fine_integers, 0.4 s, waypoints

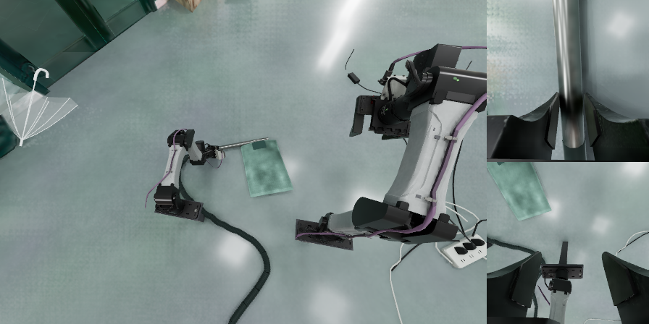R 276 -353 630, 44 2 -90, 0 -100 -2, 87. L 485 329 28, 70 -43 -57, -69 -18 -71, 35. Camera -91 -81 1105, 42 17 -89, 18 -98 -10
27583,-35311,63012,-30433,3,-7082,8700,48478,32862,2781,-18284,18530,-13273,3492

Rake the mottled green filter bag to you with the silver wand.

27577,-35311,63027,-30433,3,-7088,8700,47306,32379,2876,-17677,18738,-13142,0
